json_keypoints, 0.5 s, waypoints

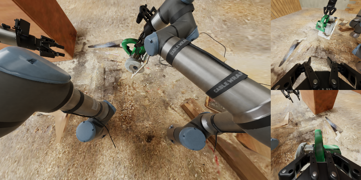R 543 34 354, 14 57 -81, 97 -25 -2, 31. L 465 501 356, 28 -65 -71, -92 -39 0, 65. Camera 68 5 765, 35 4 -93, 6 -100 -2
{"right": {"points": [526.2, -35.1, 451.0, 518.4, 40.1, 354.5, 567.3, 27.2, 353.7]}, "left": {"points": [431.5, 579.1, 440.8, 425.4, 484.6, 355.6, 503.7, 517.4, 355.9]}}

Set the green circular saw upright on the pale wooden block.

{"right": {"points": [519.1, -230.7, 463.2, 553.8, -166.9, 367.1, 570.1, -179.1, 367.1]}, "left": {"points": [431.3, 579.1, 440.6, 425.1, 484.5, 355.4, 503.9, 517.7, 355.8]}}
